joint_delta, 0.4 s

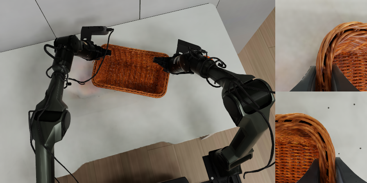R joints 11 105 -58 7 24 33, 394 -225 88, 37 12 -92, -44 -85 -29, 14. L joints -20 150 -141 -18 65 8, 527 25 86, 18 -40 -90, -44 -85 29, 14. Camera 23 12 1013, 31 -9 -95, -28 -96 0

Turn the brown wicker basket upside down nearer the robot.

R496488465466513468486 L496393684485362496486
